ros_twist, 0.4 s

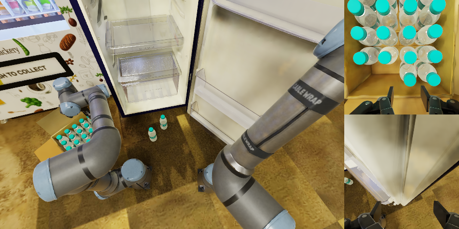R 151 -451 723, 48 1 -88, -1 -100 -2, 88. L 314 558 218, 0 0 -100, 61 79 0, 50. Camera -179 -5 1087, 52 4 -85, 5 -100 -1

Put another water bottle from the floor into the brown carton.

right_twist: {linear: {x: 0.000, y: 0.000, z: 0.000}, angular: {x: 0.00, y: 0.00, z: 0.00}}
right_gripper: {position: 0.088}
left_twist: {linear: {x: -0.005, y: -0.219, z: 0.178}, angular: {x: 0.00, y: 0.02, z: 0.00}}
left_gripper: {position: 0.052}
